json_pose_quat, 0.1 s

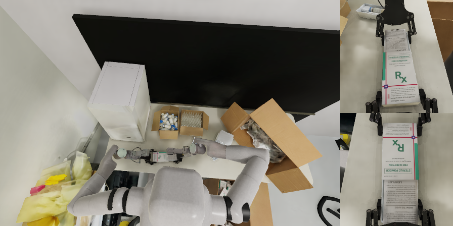R 264 -4 25, -5 50 -87, 100 10 -1, 63. L 249 147 26, 8 -81 -58, -100 -9 0, 70. Camera 60 40 1164, 44 1 -90, 6 -100 2
{"right": {"position": [0.264, -0.004, 0.025], "rotation": [0.194, -0.649, -0.715, -0.172], "gripper": 0.063}, "left": {"position": [0.249, 0.147, 0.026], "rotation": [0.309, 0.656, -0.599, 0.339], "gripper": 0.070}}

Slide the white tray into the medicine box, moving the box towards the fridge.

{"right": {"position": [0.262, 0.016, 0.026], "rotation": [0.202, -0.643, -0.716, -0.181], "gripper": 0.053}, "left": {"rotation": [0.309, 0.656, -0.599, 0.340], "gripper": 0.057}}
